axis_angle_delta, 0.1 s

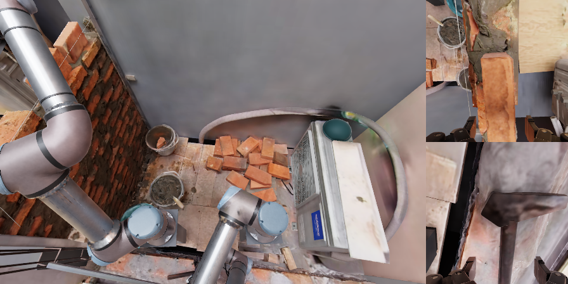R -206 112 196, -12 40 -91, -99 -15 6, 75. L 556 660 1119, 25 -1 -97, 17 99 3, 66. Camera -108 -19 1615, 49 0 -87, -2 -100 -1

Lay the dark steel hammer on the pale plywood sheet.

right position: -0.5 -0.1 -2.3; rotation: 0.92 -0.37 0.11 0.7; gripper: 5.0
left position: 0.0 0.0 0.0; gripper: 6.5
